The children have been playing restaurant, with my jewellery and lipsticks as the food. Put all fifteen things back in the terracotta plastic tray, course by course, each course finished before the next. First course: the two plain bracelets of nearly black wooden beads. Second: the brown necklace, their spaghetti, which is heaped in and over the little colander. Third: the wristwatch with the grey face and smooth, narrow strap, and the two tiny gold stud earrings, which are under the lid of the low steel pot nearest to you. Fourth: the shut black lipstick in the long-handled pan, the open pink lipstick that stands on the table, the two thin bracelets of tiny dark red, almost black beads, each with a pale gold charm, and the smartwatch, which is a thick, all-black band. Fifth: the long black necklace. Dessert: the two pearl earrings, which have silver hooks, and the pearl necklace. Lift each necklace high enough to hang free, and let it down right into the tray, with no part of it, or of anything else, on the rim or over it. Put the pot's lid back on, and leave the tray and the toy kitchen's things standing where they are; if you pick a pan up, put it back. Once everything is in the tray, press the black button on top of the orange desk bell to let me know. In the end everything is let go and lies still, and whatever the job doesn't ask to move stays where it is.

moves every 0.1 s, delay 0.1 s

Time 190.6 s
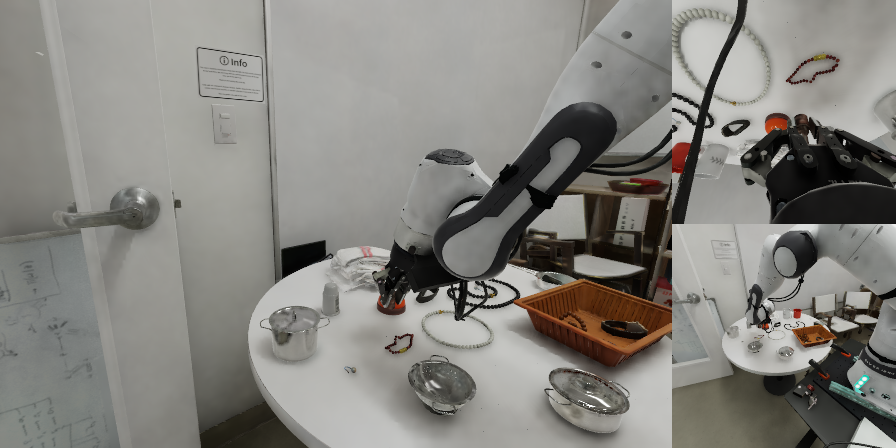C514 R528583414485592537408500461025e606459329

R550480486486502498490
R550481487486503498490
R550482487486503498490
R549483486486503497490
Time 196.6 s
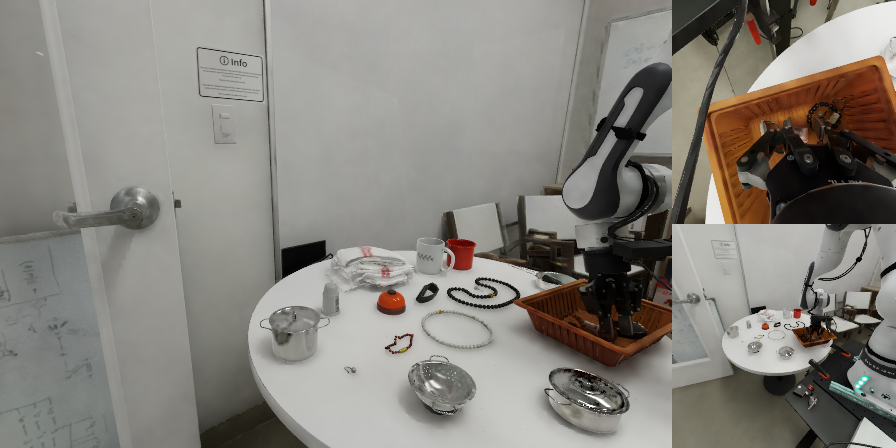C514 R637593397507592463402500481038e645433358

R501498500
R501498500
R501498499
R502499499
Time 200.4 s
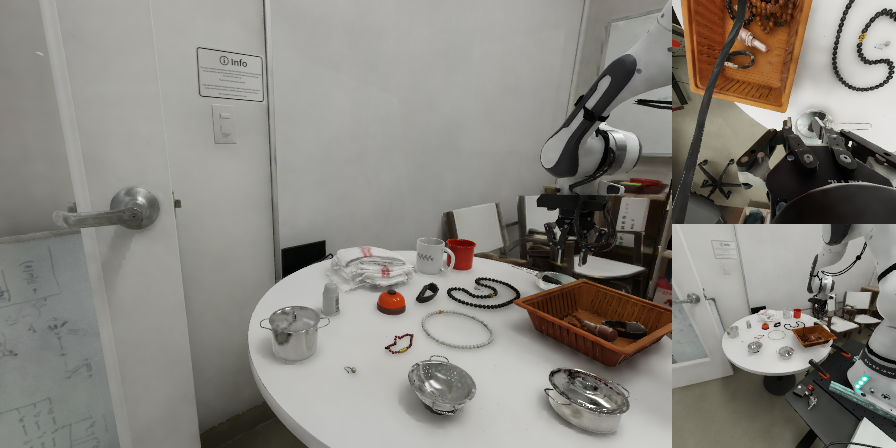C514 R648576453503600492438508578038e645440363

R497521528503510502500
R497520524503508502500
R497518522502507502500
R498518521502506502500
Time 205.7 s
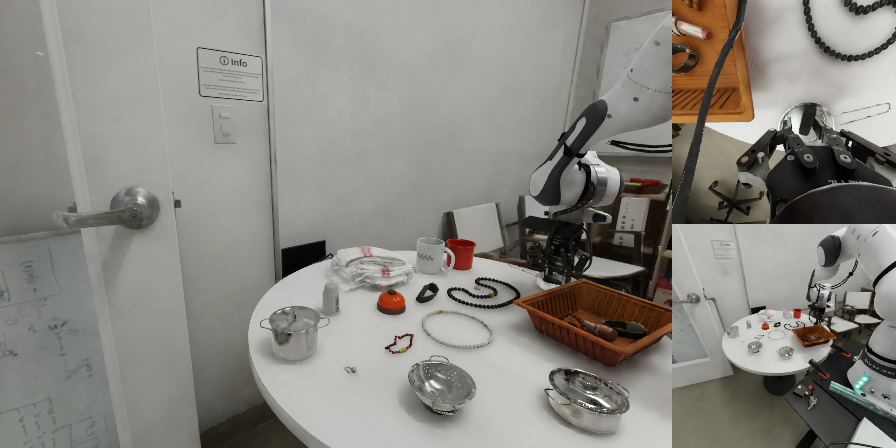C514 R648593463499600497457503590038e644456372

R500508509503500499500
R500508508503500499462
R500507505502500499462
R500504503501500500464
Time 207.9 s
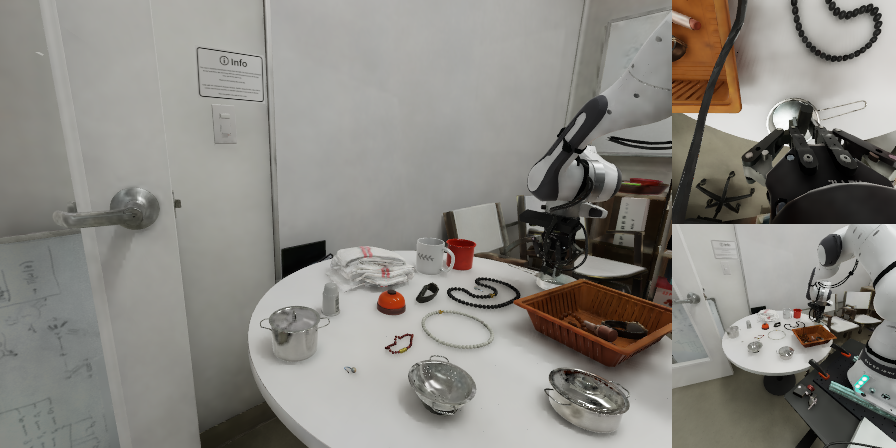C514 R646588469498600502450497586020e645454371

R492449447497477498490
R489464437496476498490
R490477433497476497490
R491484435498476497490
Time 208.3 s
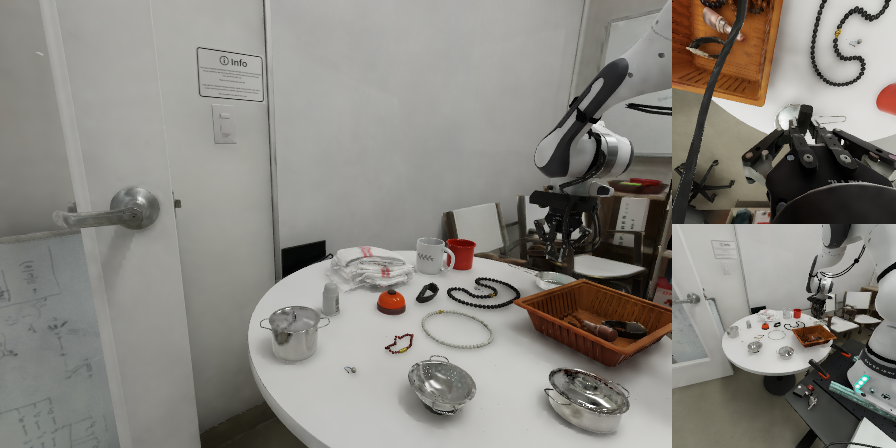C514 R642575460497600501432497573020e646440364

R491488437499476497490
R490489438499476498490
R490490440499476499490
R490490441500476499490
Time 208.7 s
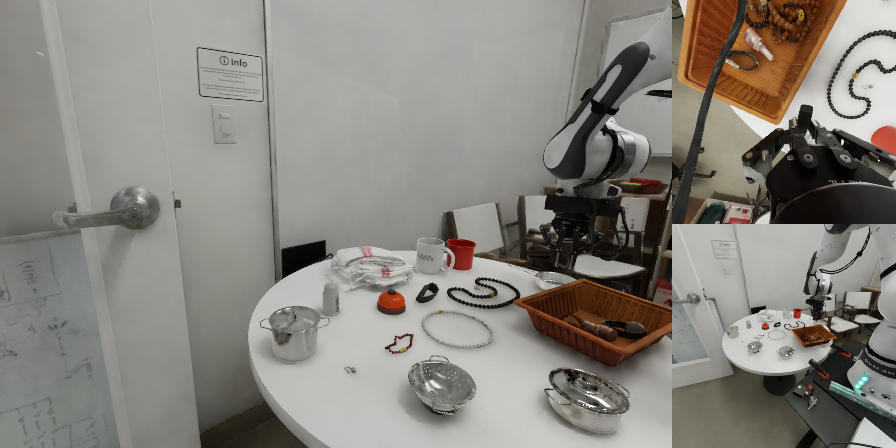C514 R638575445499600500417499555020e645432357

R491492442500476499490
R491494443500476499490
R491499444500476499490
R491503446500475499490
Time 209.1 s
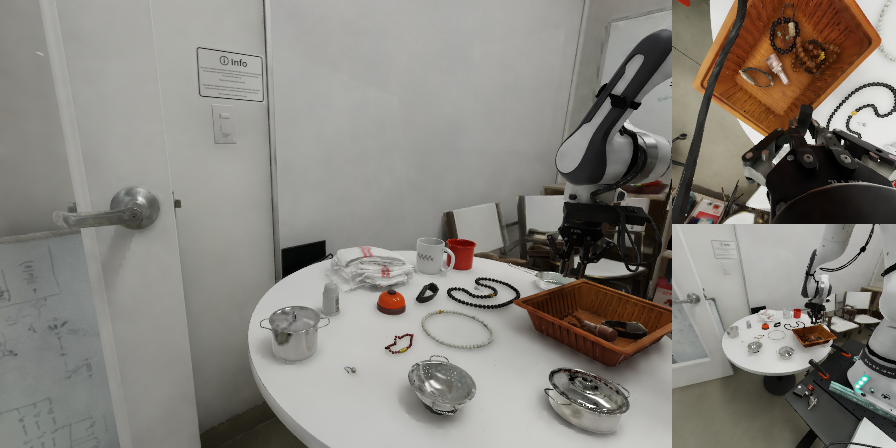C514 R633576431499600500406499535020e646427352

R494514454500475499490
R498521464500477498490
R502518476500483499490
R506520487500485499490
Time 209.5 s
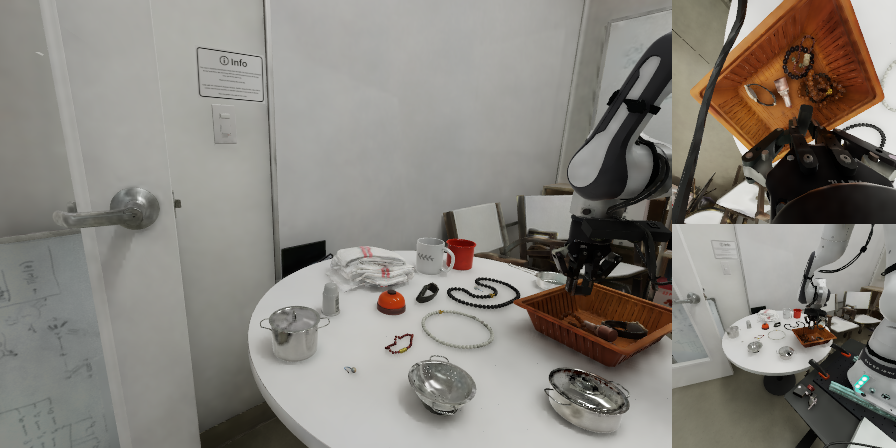C514 R629581418499600500401499512020e646426351

R508520495500487499490
R508520498500488499490
R507519500500490499490
R505516501500491499490
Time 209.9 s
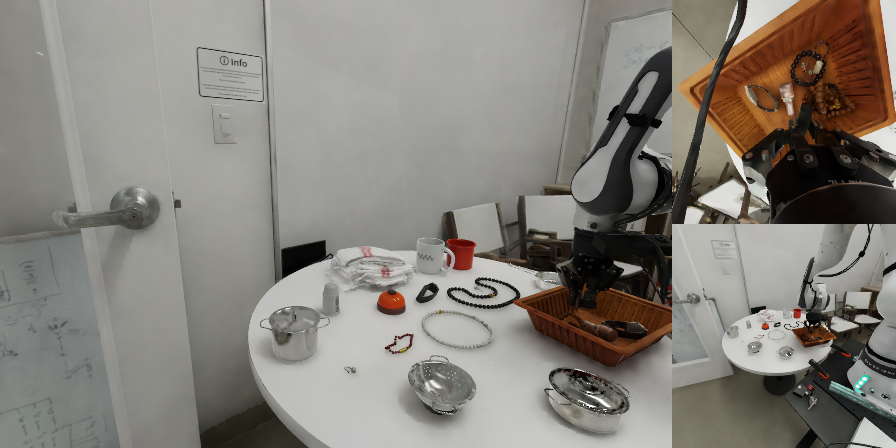C514 R630587415499600500400499500020e646429354

R504511503500494499490
R503509503500493499490
R503508504500491499490
R503509503500490499490
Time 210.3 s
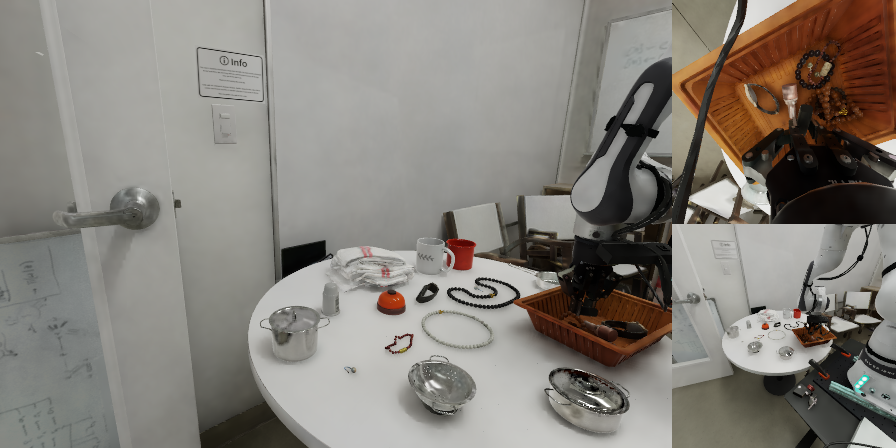C514 R630591415499600500400499494020e646431356

R504510503500489499490
R504510503500490499490
R504508503499493499490
R504505504499495499490
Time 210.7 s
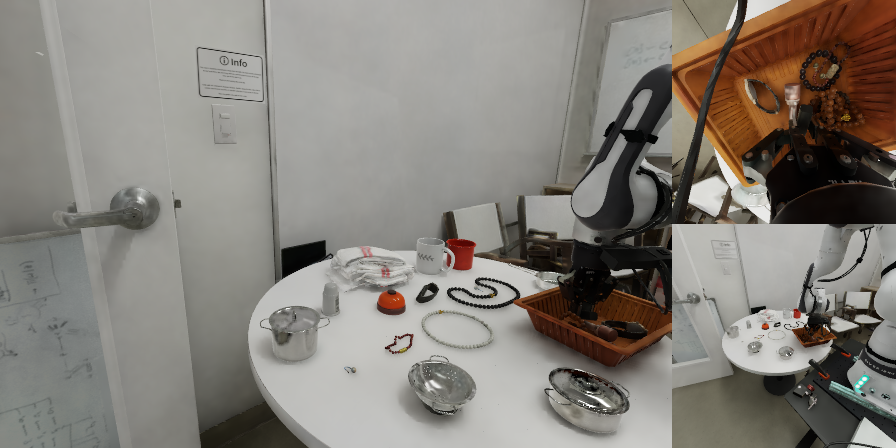C514 R630593415499600500401499485020e646433358

R503502504500497499490
R503501503
R503501502
R504501502
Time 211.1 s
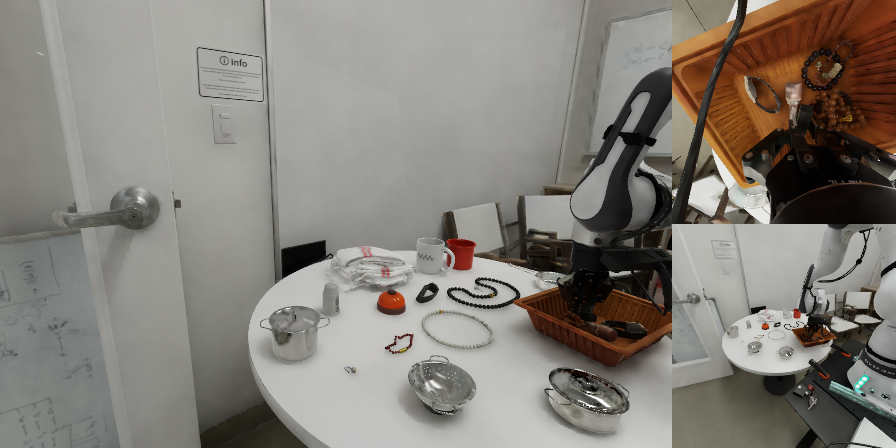C514 R630594415499600500401499483020e646433359

R504501502500498499514
R503501501500499499513
R502500501500500499513
R501500500500500499507
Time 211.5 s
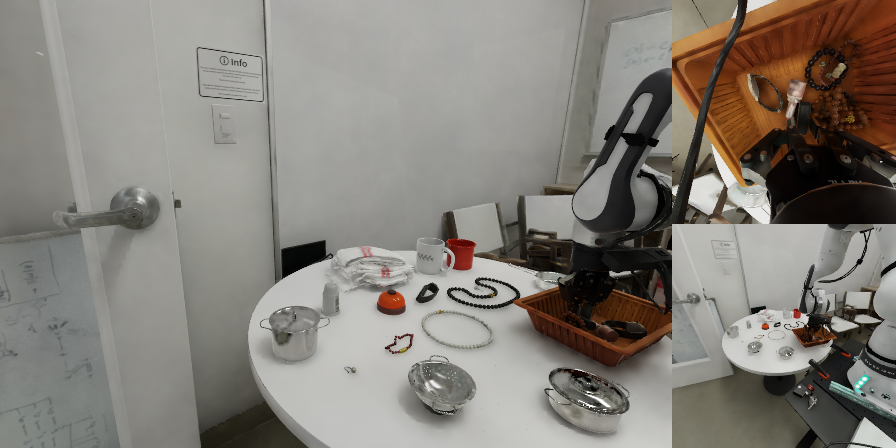C514 R631594416499600500402499481026e647433359

hold
hold
hold
hold
hold
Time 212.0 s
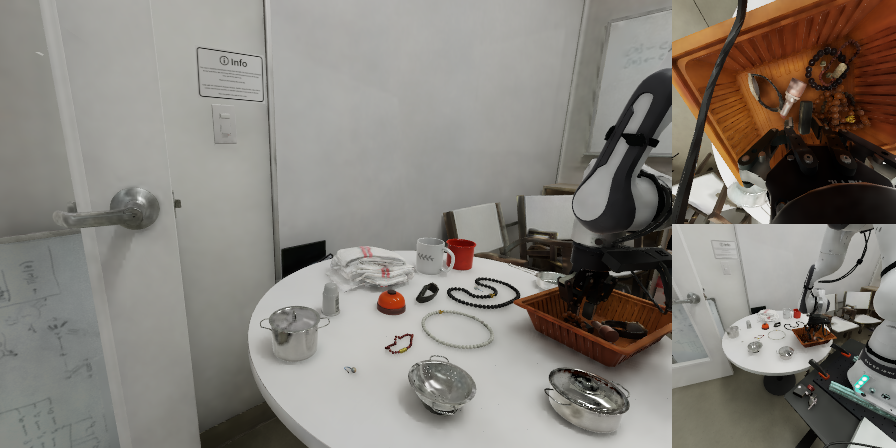C514 R631594416500600500402500481033e647433359

hold
hold
hold
hold
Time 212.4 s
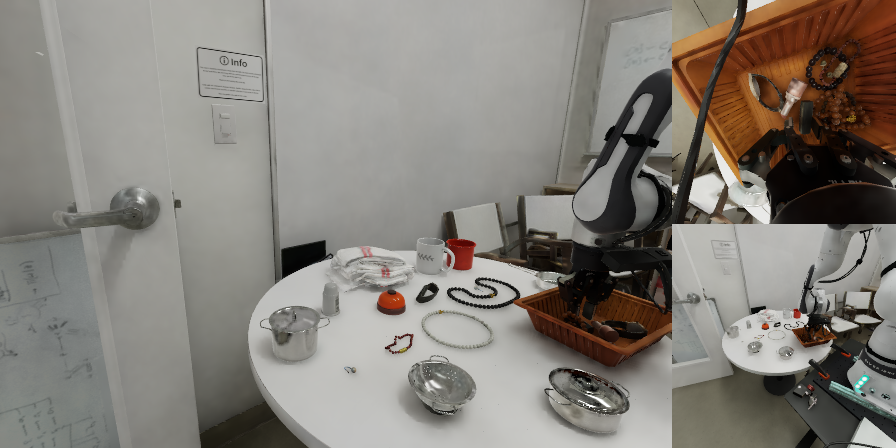C514 R631594416500600500402500481033e646433359

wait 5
R500488499
R500476499
R496458499
R492443497
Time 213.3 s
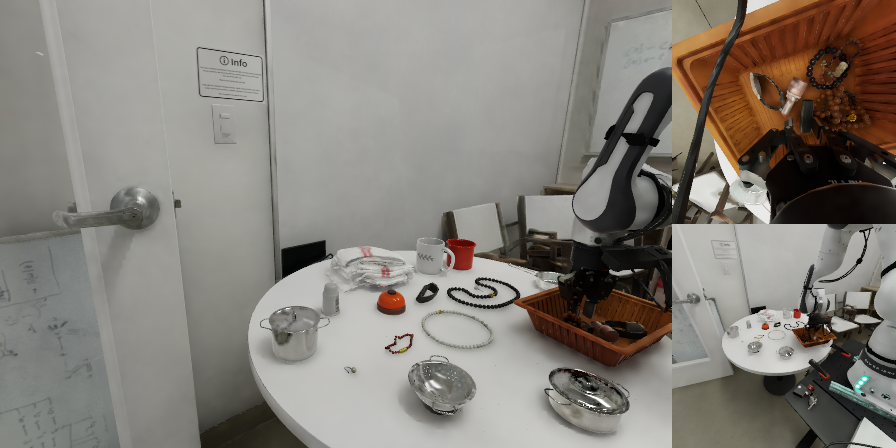C514 R631592417501600500402501481033e646432357

R479446492499505501500
R468456486499509502500
R460471482499512501500
R457482482499513501500
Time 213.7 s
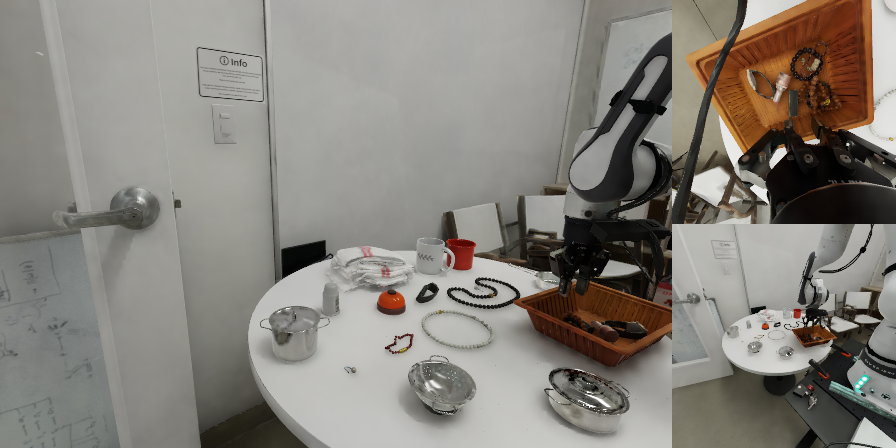C514 R624579418500600500401500486033e646425350

R457490484499514500500
R456493488499515500500
R455494492499515500488
R454497495500515500488
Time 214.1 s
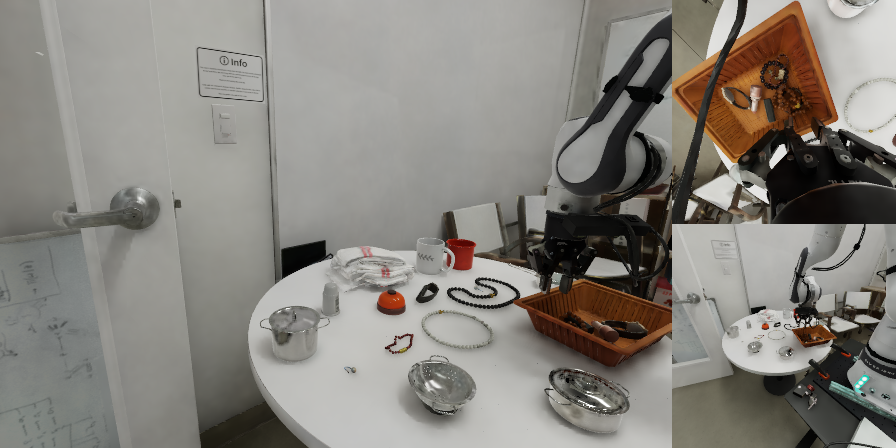C514 R610576413500600500400500500032e641424344

R454500496500515500491
R454503496499515500500
R453505496499516500500
R452506497499516500500
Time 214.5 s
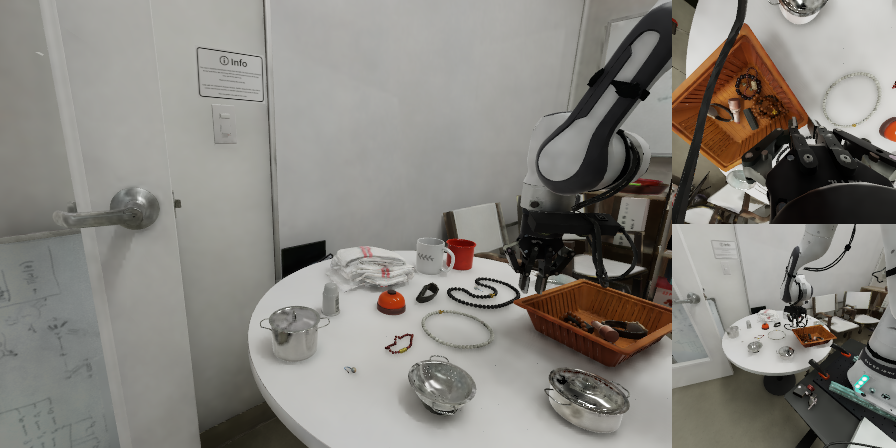C514 R597575410500600500401500515021e635426341

R451506497499516501500
R450507496499516501500
R450507496499516501500
R450507496499516501500
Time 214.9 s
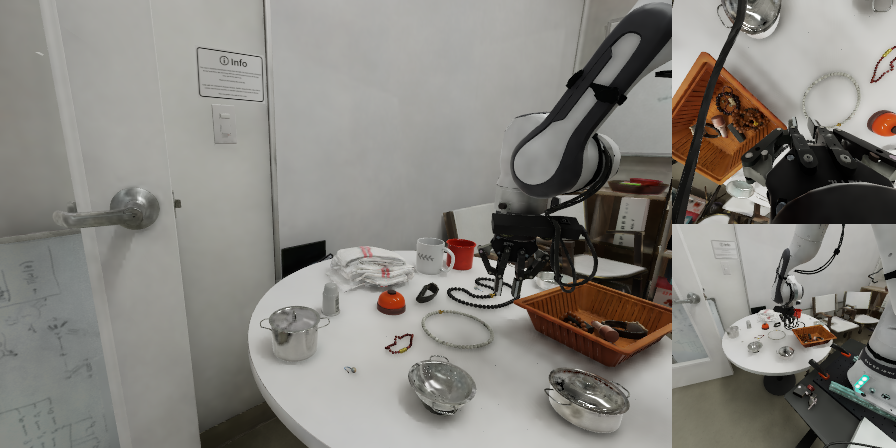C514 R584576408501600501404500528021e630429339

R449508496499516501500
R449509496499516501500
R448510496498516501500
R448510496498516501500
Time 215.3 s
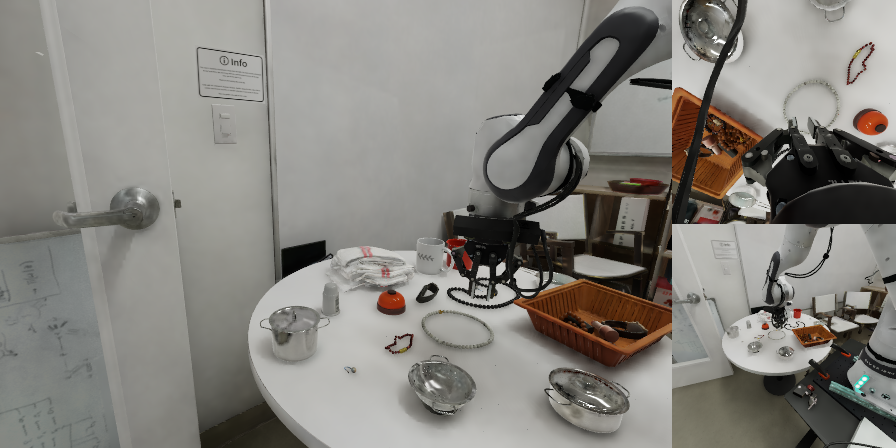C514 R570577406501600501409500542021e623434336

R448511496498516501500
R448511496499516502500
R447512496499516502500
R447513496498516502500
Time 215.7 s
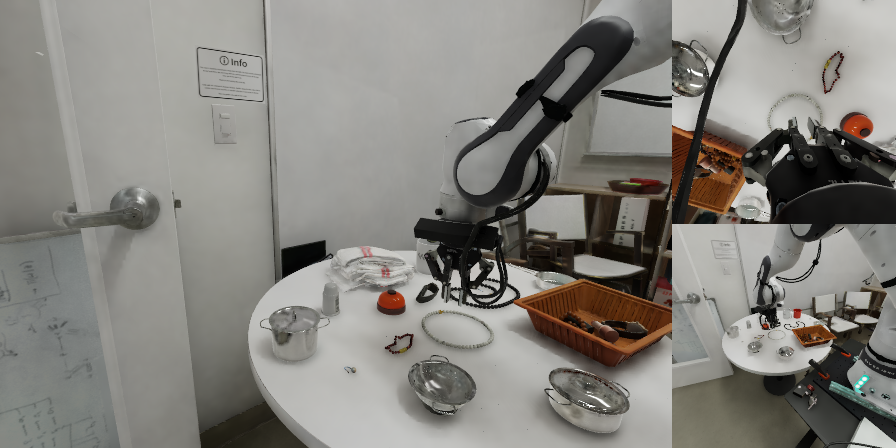C514 R555579404501600501418500557021e617442334

R448514496498514501500
R452514496498511501500
R461513498498508501500
R466513498498505502500
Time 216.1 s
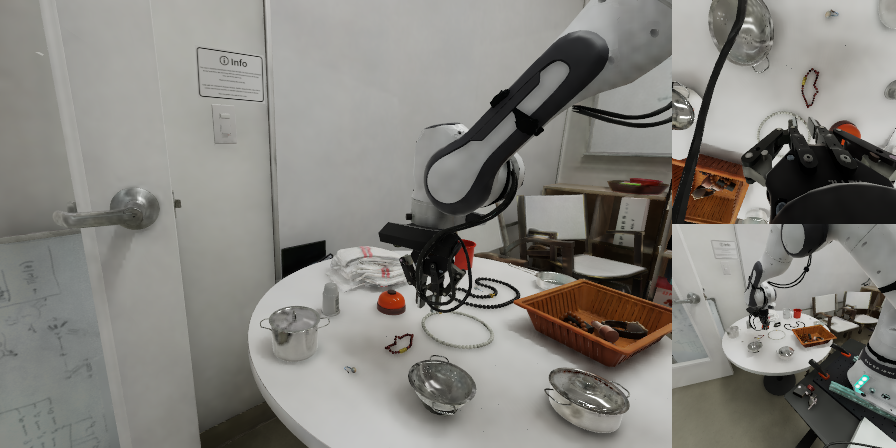C514 R541581402501600501426500567021e611450333

R471512498498503502500
R474510498498502502500
R477509497498501502500
R479508497497501502500
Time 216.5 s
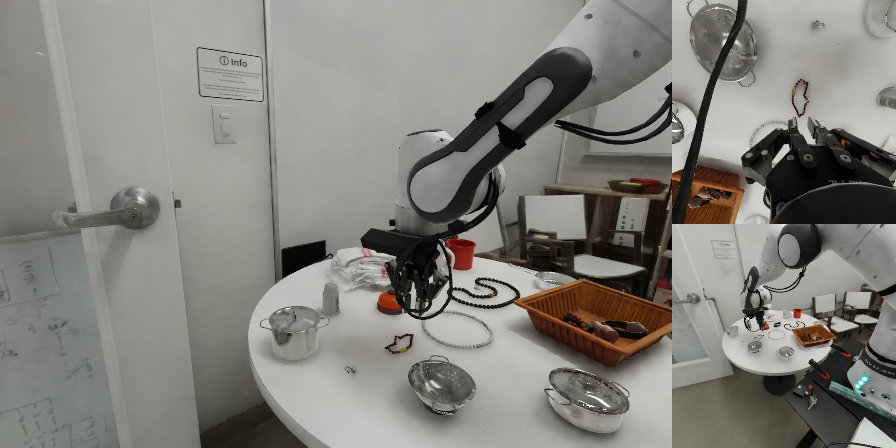C514 R535584402501600502427500568021e609456333

R482507496497501502500
R486506497497501502500
R487506497497501502500
R488508496497502502500
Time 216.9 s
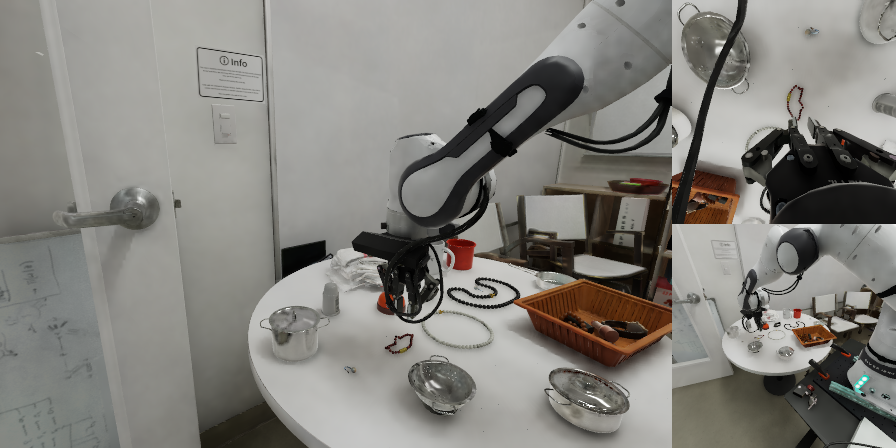C514 R531585402501600502427500568021e608459333

R488509496497502502500
R489508496497501502500
R491506497497501502500
R492504497497501502500
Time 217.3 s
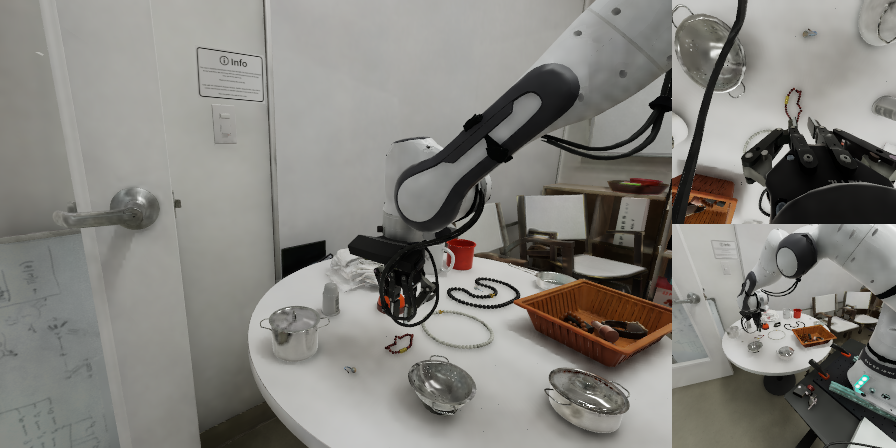C514 R529587401501600502427499568021e607462333

R493502497497501502500
R494502496497501502500
R495502496497502502500
R496502497497501502500
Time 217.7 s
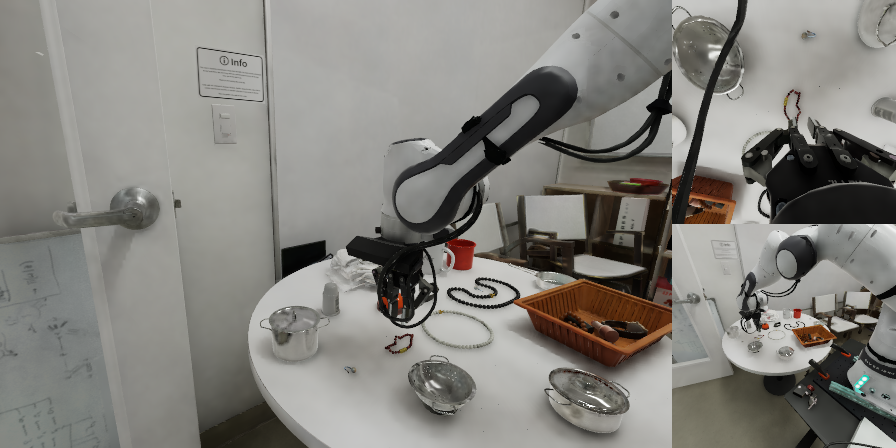C514 R529587401501600502427500569021e607463333

R497502498
hold
hold
hold
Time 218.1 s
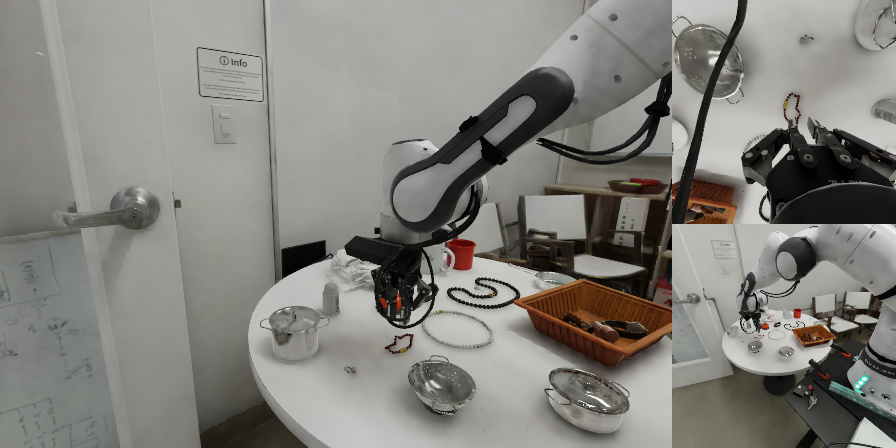C514 R528588401500600500428500570021e607463334

hold
hold
hold
R499507499
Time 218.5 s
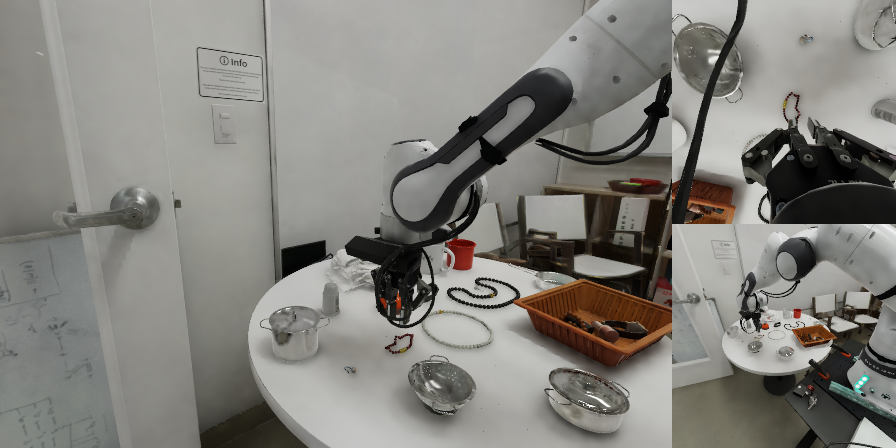C514 R528588401500600500428500569021e607464334

R499513499
R499517500
R499515501
R498514502
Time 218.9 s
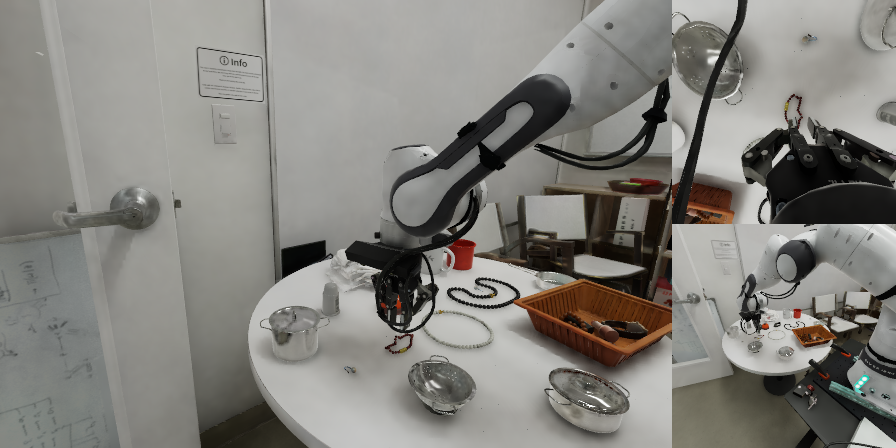C514 R528590400500600499428501569021e607465334

R497512502
R496511503
R496511503
R497511503
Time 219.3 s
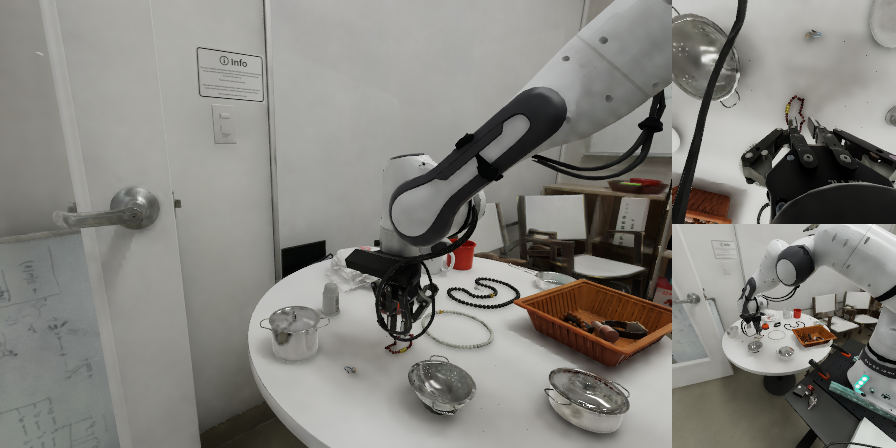C514 R528594400501600498427502569021e606468335

R497511503
R497508503
R496505504
R496503504
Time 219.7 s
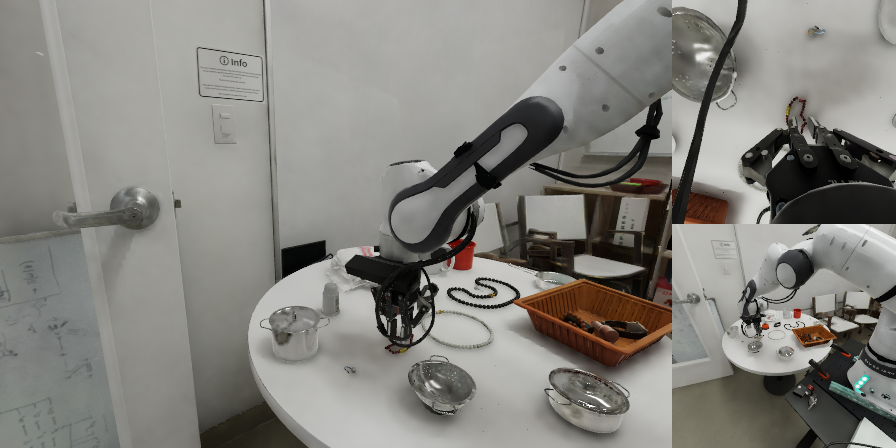C514 R528597399501600498427502569021e606470336

R496501504
R497501503
R497501503
R498502502502501501478
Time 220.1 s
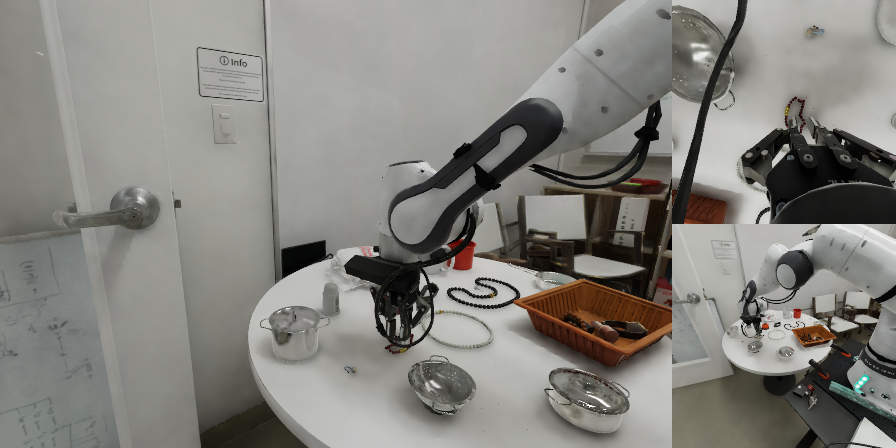C514 R528597400501600498427502569021e606470336

R499502502501501501478
R500501501501501500481
R500500500501501500490
R500500500500501500494
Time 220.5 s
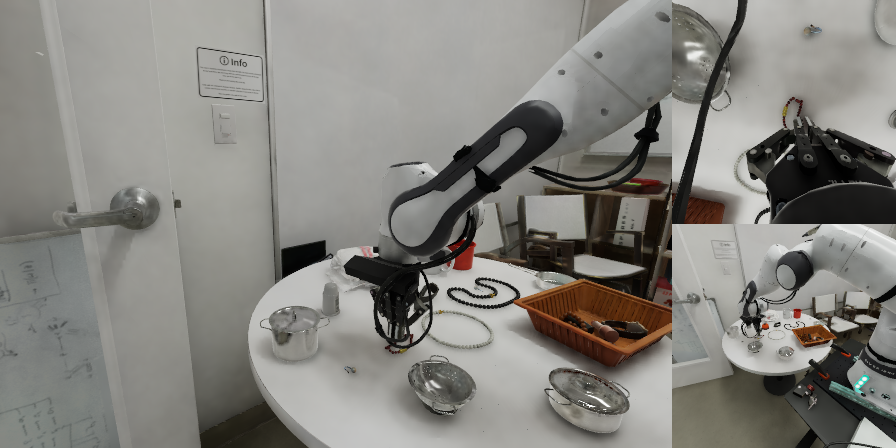C514 R527597400500600499427500569005e606471336

R500500499500501500495
R501500499500501500495
hold
hold
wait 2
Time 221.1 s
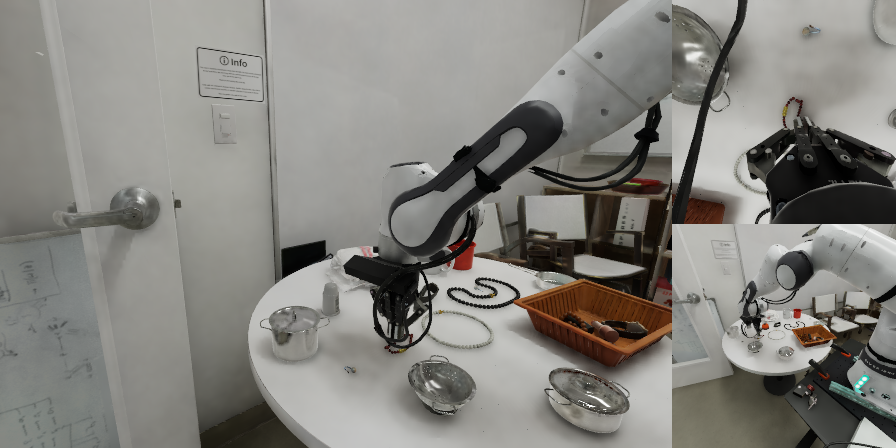C514 R527597401499600500428500569005e606471336

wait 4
R506489499
R510478498
R522469497
R531461495500498499495
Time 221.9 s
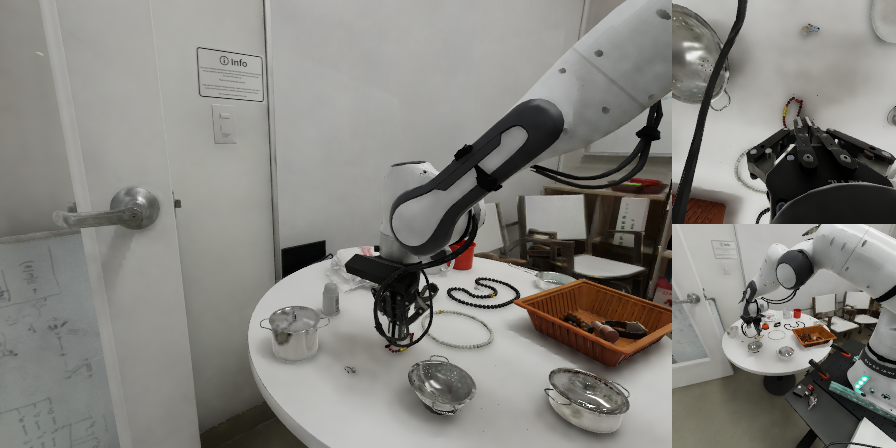C514 R528596401499600500429499570005e606469335

R541460492500491499495
R548461490500484498495
R554465489500479498495
R556468489500476498495
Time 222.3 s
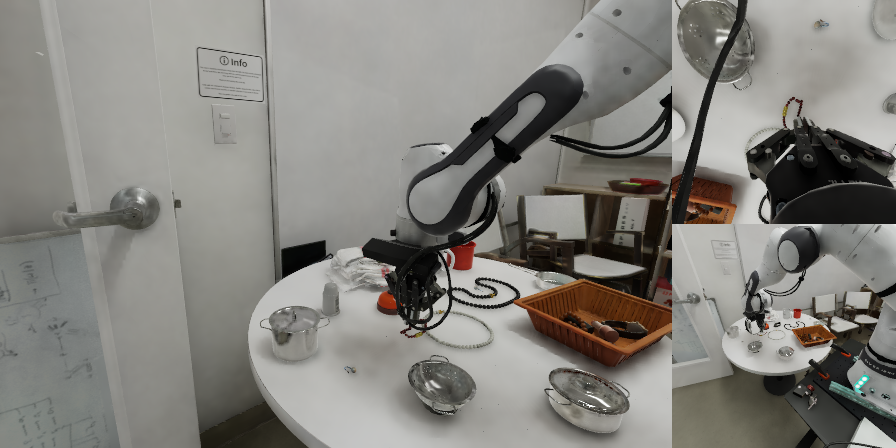C514 R536588401498600500424499565005e609457334

R558471488500475498495
R558473489500474498495
R557474489500474499495
R556475489499474499495
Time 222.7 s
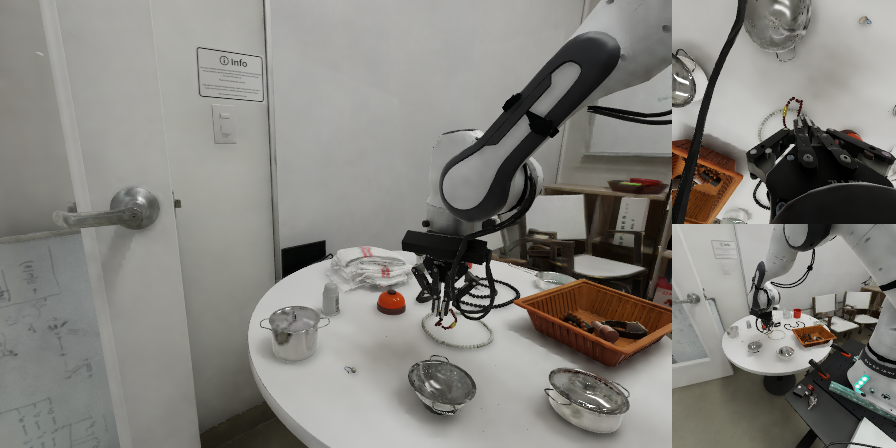C514 R550583400499600500412499547005e614445333

R556476490499474499495
R556477490499474500495
R555478491500474500495
R555479491500474500495
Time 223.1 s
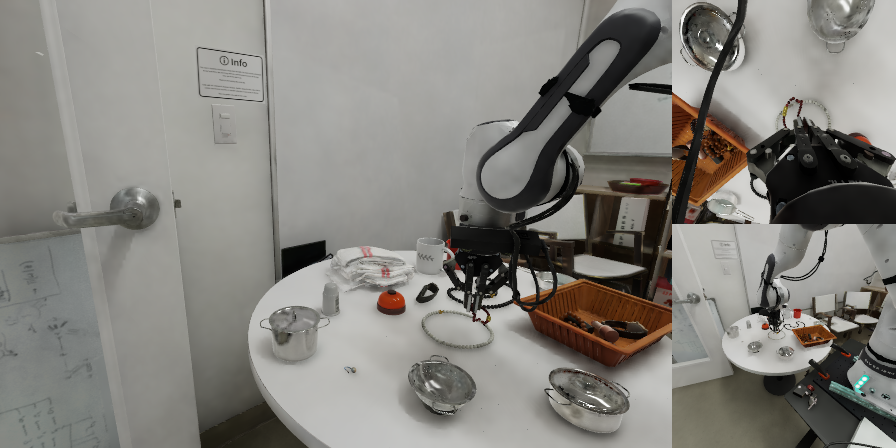C514 R565579398500600500403500526005e622435334

R554480491500474500495
R554481491500475500495
R554483492500475500495
R554484493500474500495
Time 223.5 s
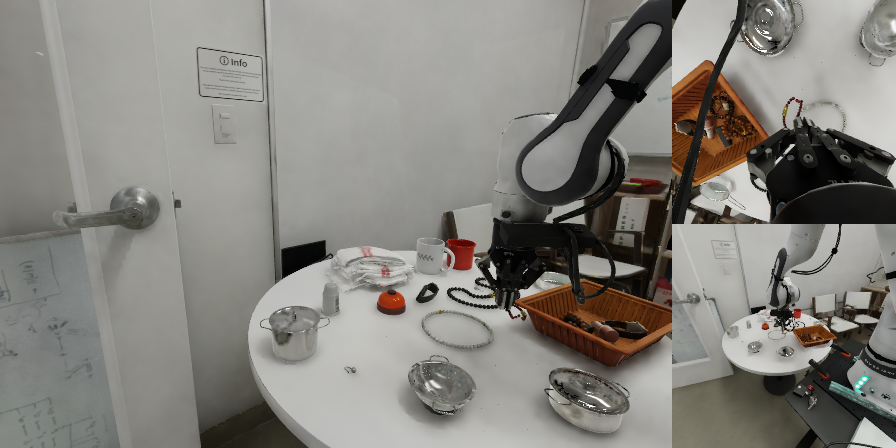C514 R580577397500600500400500503005e630427335

R553486493500474500495
R553488494500474500495
R552490494500474500495
R552492494500475500495
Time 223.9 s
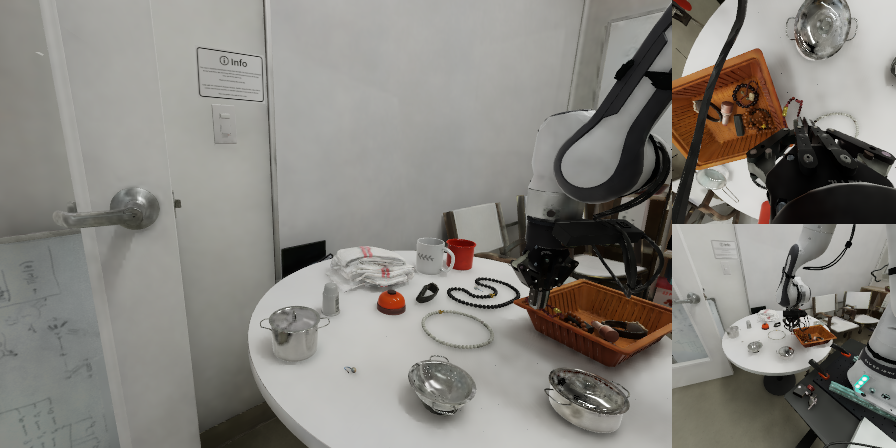C514 R595576395501600499402500480005e637422337

R551495494500476501495
R551497495500477501495
R549503495501483501495
R544507497501489500495
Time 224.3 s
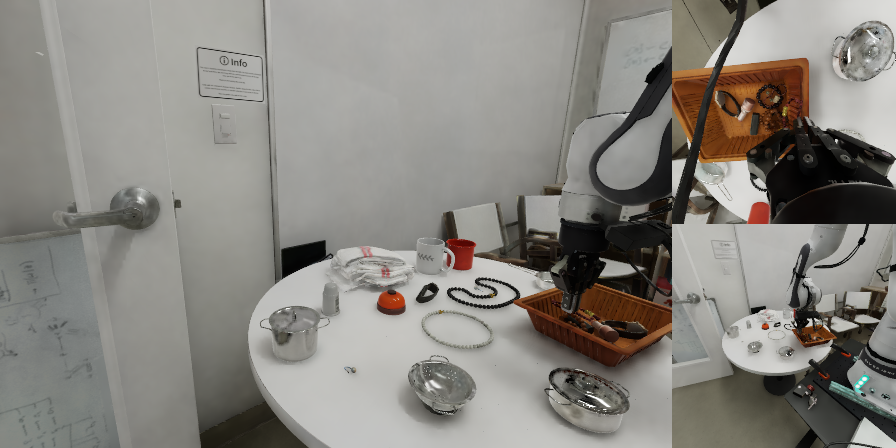C514 R610577394500600499408500460005e644419339

R532506497501493500495
R520510499500495500495
R511514501500496501495
R507517503500497501495
